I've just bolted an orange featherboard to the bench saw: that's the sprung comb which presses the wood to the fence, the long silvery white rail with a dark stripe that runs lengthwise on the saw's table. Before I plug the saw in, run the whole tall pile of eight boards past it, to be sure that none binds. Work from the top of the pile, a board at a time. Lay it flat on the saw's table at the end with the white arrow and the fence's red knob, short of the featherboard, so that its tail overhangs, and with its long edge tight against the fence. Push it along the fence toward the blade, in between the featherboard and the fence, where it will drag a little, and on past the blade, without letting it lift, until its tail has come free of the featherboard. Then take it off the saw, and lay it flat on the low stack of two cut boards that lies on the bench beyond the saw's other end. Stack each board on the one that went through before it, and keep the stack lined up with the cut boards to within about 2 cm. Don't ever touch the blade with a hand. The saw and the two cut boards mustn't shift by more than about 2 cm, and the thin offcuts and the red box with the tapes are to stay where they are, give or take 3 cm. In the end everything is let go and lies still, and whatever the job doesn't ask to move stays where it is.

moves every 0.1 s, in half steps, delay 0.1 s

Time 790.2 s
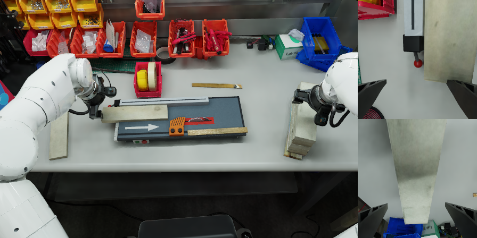C555 R596680384514589543405500531080e584587277 L421699407499593537501537407081e412606304

L582508494498502496500
L564508495
L568508493496504496500
L580508494496504496500
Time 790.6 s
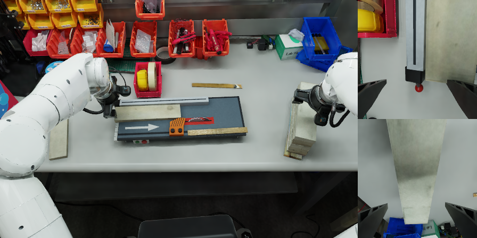C555 R596680384514589543405500531080e584587277 L432699407499593537501537407081e416606306

L576510494496504494500e513510513
L576510494496502494500e511512513
L582510492496502494500
L578508492498504496500
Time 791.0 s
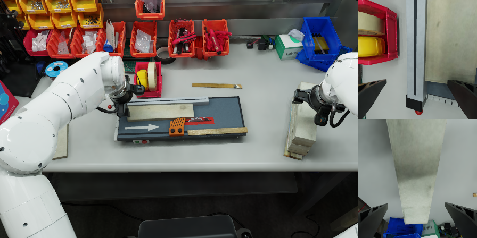C555 R596680384514589543405500531080e584587277 L445699407501593537502537407081e420606308

L576506494498504496500
L580508492496502494500
L576506494496504494500
L574506493498504496500
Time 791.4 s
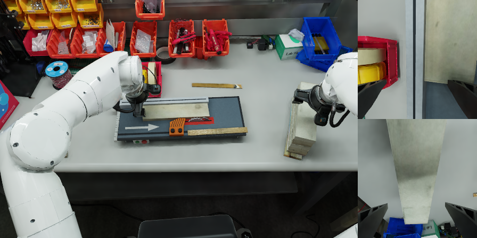C555 R596680384514589543405500531080e584587277 L458699408503593537501537407081e425607310

L580506492
L576508492496504494500
L574508493496504494500e523518515
L578506494498502494500
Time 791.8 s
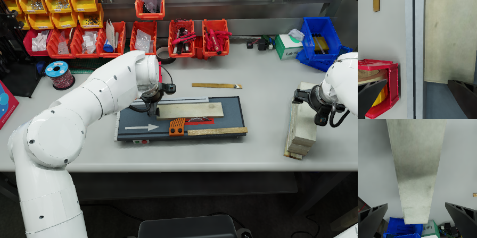C555 R596680384514589543405500531080e584587277 L469699408504593537501537407081e431608313

L580506492498504494500
L578508492496502496500
L578508492496502496500
L576506492496504494500
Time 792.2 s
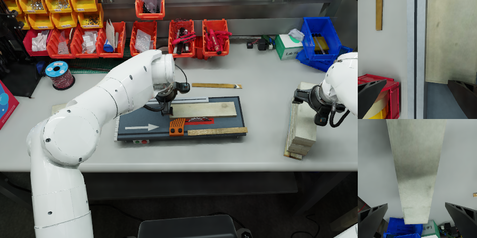C555 R596680384514589543405500531080e584587277 L484699408506593537501537407081e438611315

L572506491498502494500
L580506494
L571506489496504496500
L547506490496504496500
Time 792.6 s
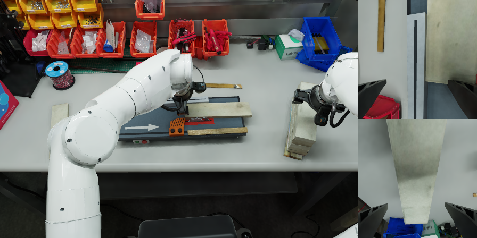C555 R596680384514589543405500531080e584587277 L497699407509593537500537407081e445613316

L524506495
L506496492
L488484489
L478454495
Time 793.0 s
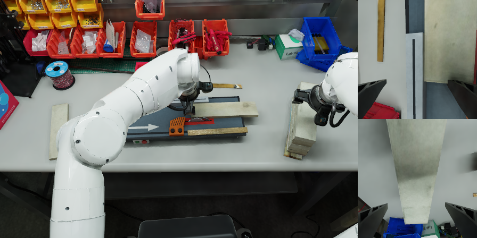C555 R596680384514589543405500531080e584587277 L498698407510593537500537407081e447613316

L478432495e478476489
L488452499e484488495
L502484498
L504504492
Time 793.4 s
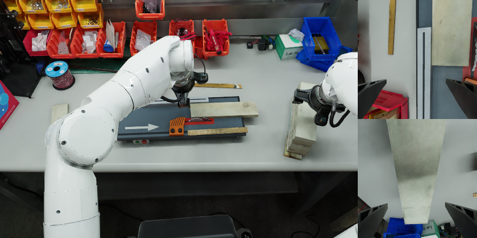C555 R596680384514589543405500531080e584587277 L495688408510592537500537407081e444610315

L502506492
L502506492
L500506496
L500504498
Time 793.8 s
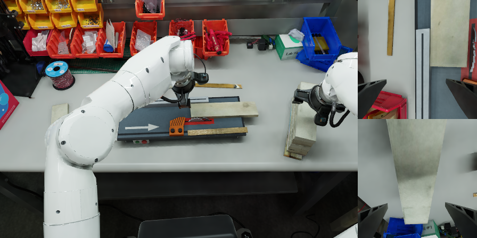C555 R596680384514589543405500531080e584587277 L495689407510593536500536407081e444610315

hold
hold
hold
R480502505500484500500 L478500495500506502500
R461504510502466498500 L456500492500512506500
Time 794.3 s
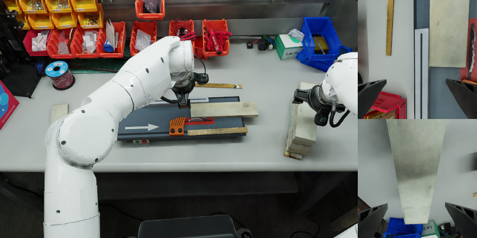C555 R595680384514589543404502527080e585587277 L494690406511593535498536407081e442609314

R451506512502464502500 L432498491501516512500
R453504510500470504500 L428500489501520512500
R464502508500476502500 L436500491502518510500
R466502508502476502500 L436498491502516510500
